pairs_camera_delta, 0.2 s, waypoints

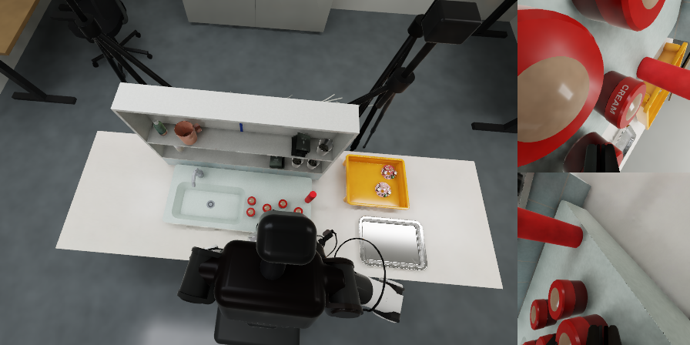R 257 287 1207, -5 -57 82, 43 73 53, 0. L 193 254 1214, 50 -33 80, 35 -77 -54, 0. Camera 1331, 1 -32 -95

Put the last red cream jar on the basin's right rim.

R: position x=-3 y=+2 z=+7 rotation rx=+0.1 ry=-0.5 rz=-0.1 | L: position x=+3 y=+5 z=+5 rotation rx=-0.2 ry=+0.5 rz=+0.1
